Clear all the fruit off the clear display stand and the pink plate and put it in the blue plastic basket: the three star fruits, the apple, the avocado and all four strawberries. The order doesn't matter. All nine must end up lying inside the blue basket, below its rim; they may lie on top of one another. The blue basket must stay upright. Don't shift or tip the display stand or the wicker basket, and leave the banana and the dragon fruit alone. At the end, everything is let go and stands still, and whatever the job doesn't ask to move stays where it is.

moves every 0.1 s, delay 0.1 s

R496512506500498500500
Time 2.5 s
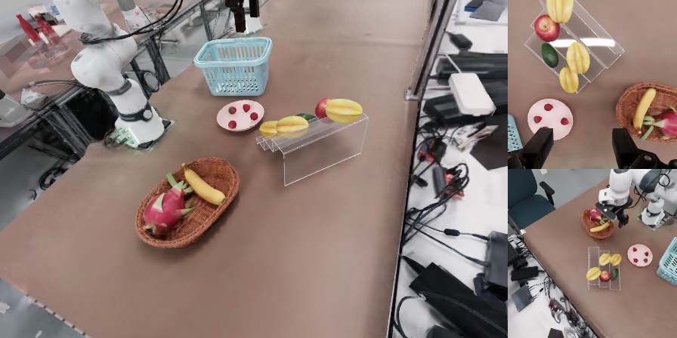C547 R487564426493600502461499408063e381510467

R491524511500497500500
R489532515500494499500
R488529514499491499500
R489527513499490499500
R489529513499489499500
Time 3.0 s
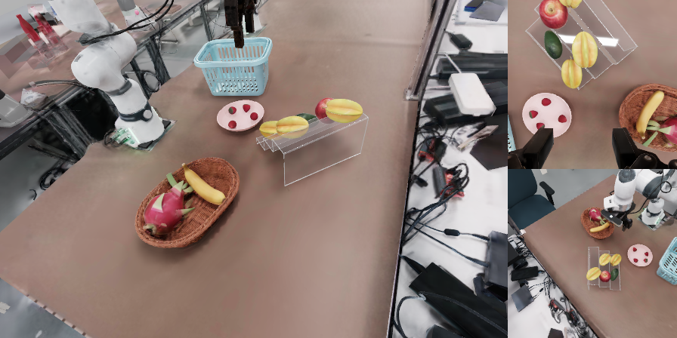C547 R482578433492600501473499404063e374508470

R489530512500488498500
R489529513500488498500
R489528514500488499500
R490528514500487499500
R490529513500486499500
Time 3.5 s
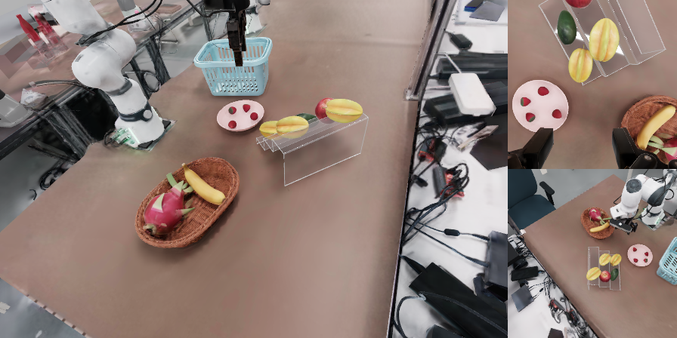C547 R477593440494600500496500400063e366507473

R489528512500486498500
R489528513499485498500
R489528513499485498500
R489529514500485499500
R490529513500485499500
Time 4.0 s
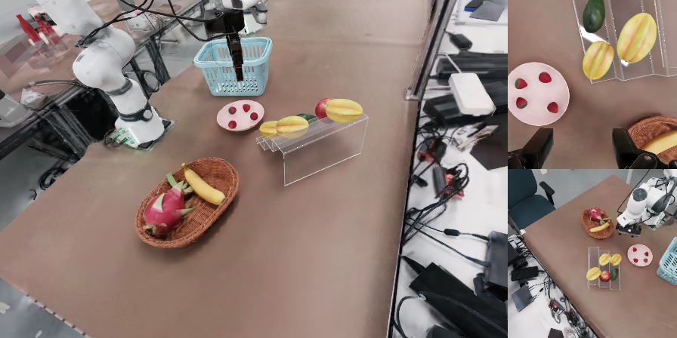C547 R471608447496600499524500403063e361507474

R490528513500485499500
R489528513500485499500
R489528513501485499500
R490528513501485498500
R490528513501486498500
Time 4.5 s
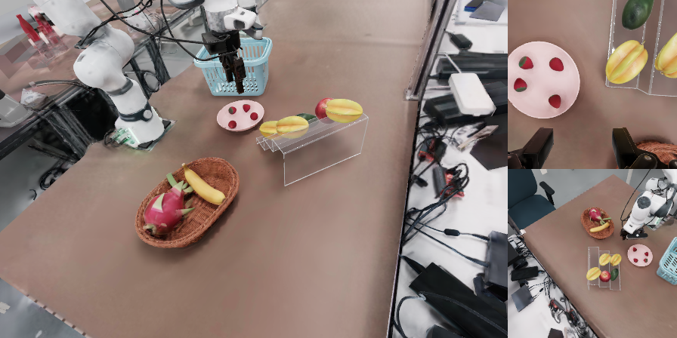C547 R466623454497600498550500414063e359507475

R490528514501486498500
R490528514501486499500
R490528514501487499500
R491529514501488499500
R491529514501488499500
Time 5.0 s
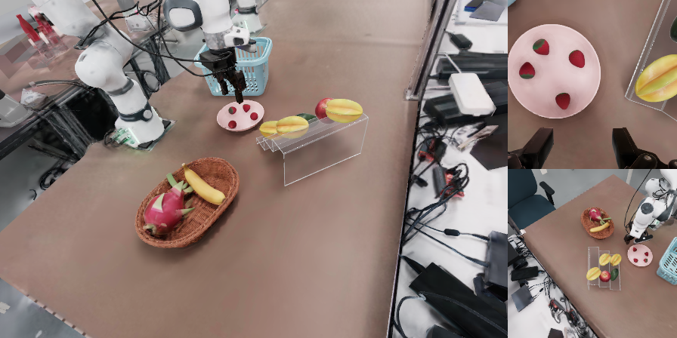C547 R460638461499600499570500429063e360507474

R491529514501488499500
R491528514501489499500
R495516508500494499500
R496514507500495500500
R496514507500494500500
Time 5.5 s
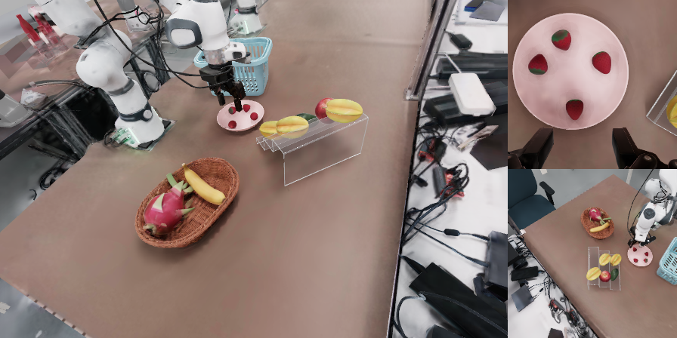C547 R456649466499600500581500441063e364507474

R494519509500494500500
R497512505500497499500
R499508503
R499508503500499499500
R498511503
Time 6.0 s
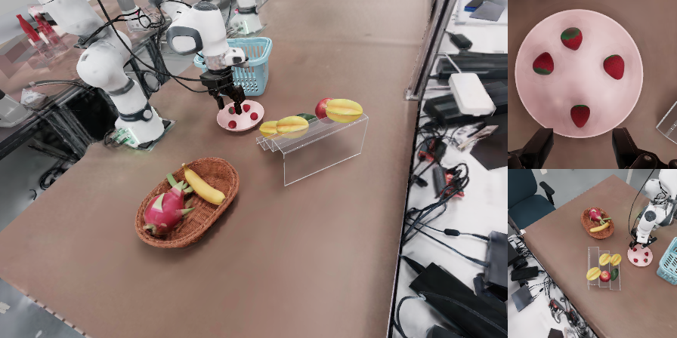C547 R454656469500600500584500446063e367507474

R498509503501499500500
R499506502
R500506503500499500500
R500507503
R499507502500499500500
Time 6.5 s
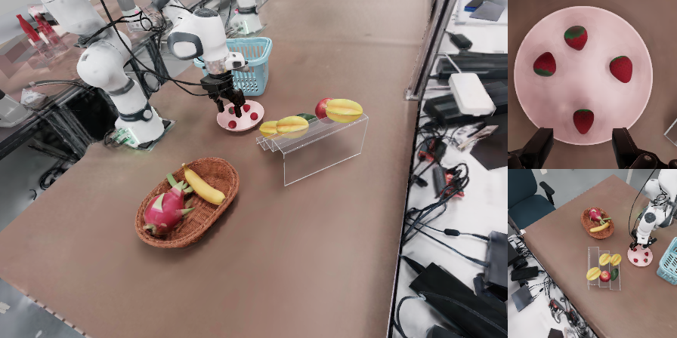C547 R453659471499600500585501448063e370508474

R500504500
hold
hold
hold
hold
R500503500500501499485
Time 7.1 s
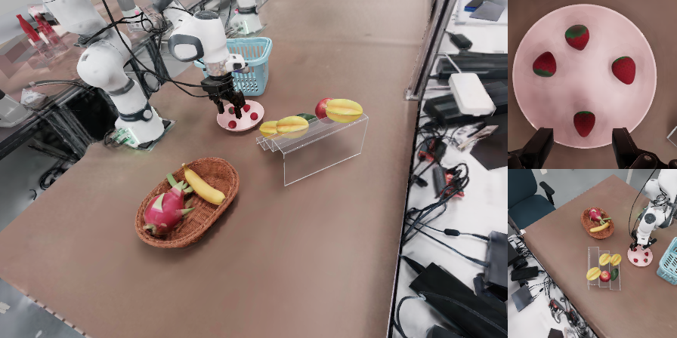C547 R453660470499600500585501448063e372508474

R499506500500502499485
R498508500500503500487
R499508500500504500494
R501507499500504500500
R500507499500503500500
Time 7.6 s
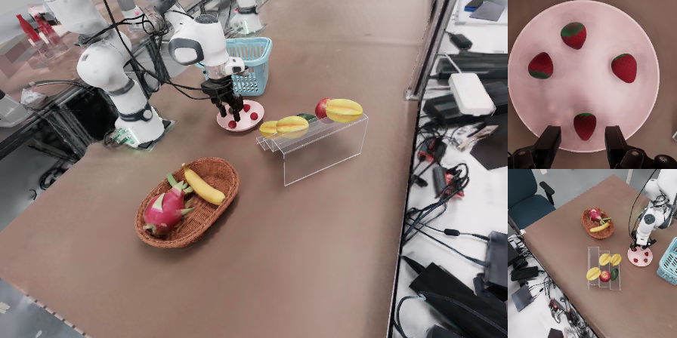C547 R453664470500600500582500443048e375508474

R499507500
R500506500
R500507500
R500508500
R500508500
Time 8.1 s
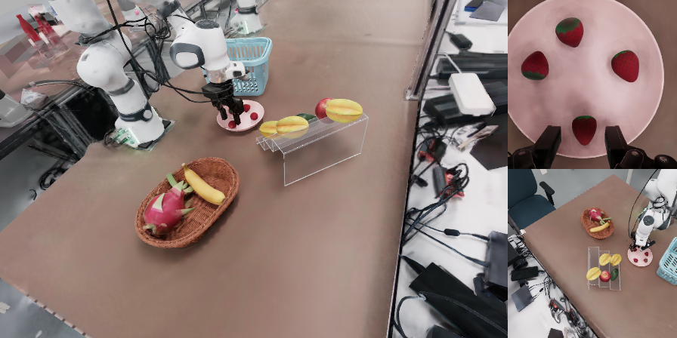C547 R453667470499600500582501442048e379509474

R501508500500501500500
R501507500
R501507500
R500506500
R500504500
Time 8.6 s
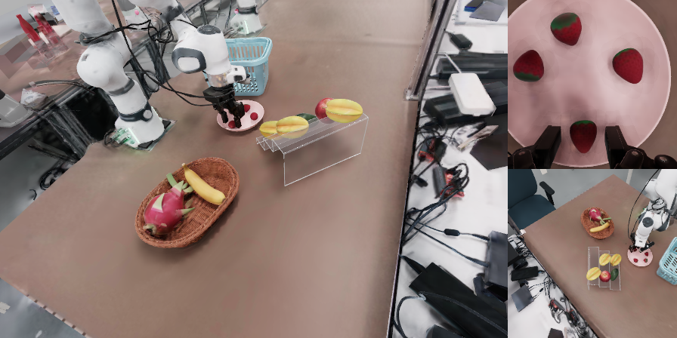C547 R453671470499600500581501442048e383510473

hold
hold
hold
R500499500500501500460
R500499500500501500460
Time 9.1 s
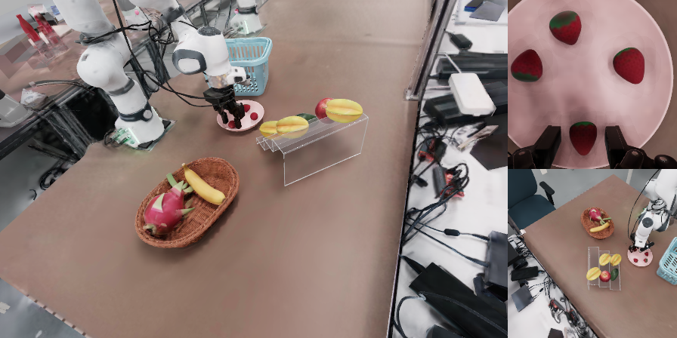C547 R453671470499600500581501441046e384510473

R500499500500500500460
R500499501500500500460
R500499500500500500467
R499499500500500500471
R500500500500500500472
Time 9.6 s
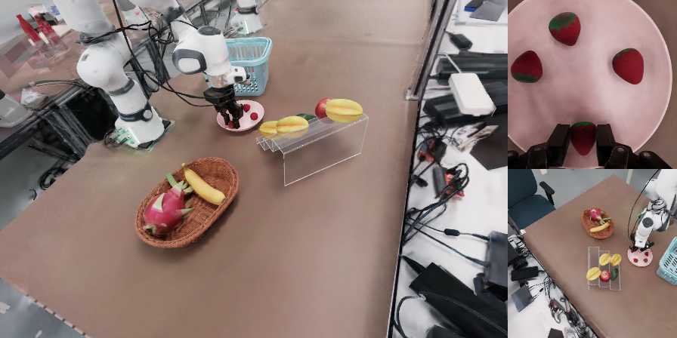C547 R453671470500600500581501441028e381510474

R500500500500500500472
hold
R500486501
R500471503500499499490
R502455512502497498490
R501452521503496498490
R503457530504495499490
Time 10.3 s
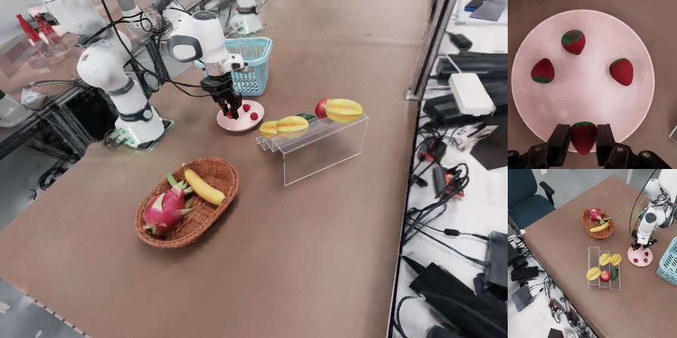C547 R454656475502600503583500444028e368508474

R505460533504494499490
R506466534504495498490
R506468533504495498490
R505472533504494498490
R506473533504494498490
